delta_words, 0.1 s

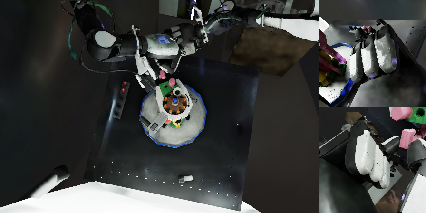R 6 996 370, 7 98 -16, -94 1 -35, 11, tips 20 89 70, 20 53 75, 16 74 8, 35 72 0, 52 73 -14. L 30 1037 449, -39 -22 -89, -75 65 16, 89, tips 29 -127 71, 26 -12 75, 20 -72 11, 36 -69 -3, 50 -67 -14. Camera 1182, 0 97 25, 100 0 0

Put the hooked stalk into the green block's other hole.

R right 3 down 1 near 7 tipaway 0 close 11t500500500r500500500 L right 0 tipaway 0 open 6t500500500i500499500m500500500
